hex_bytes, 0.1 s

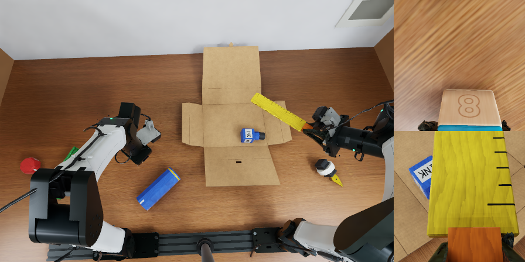R 323 605 246, -61 62 49, 62 -1 78, 20. L -207 767 213, 0 100 -1, 77 -1 -64, 30. Camera 797, -1 93 37, 100 1 0

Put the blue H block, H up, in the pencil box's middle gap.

800800800800800800D82800800800800800800C12
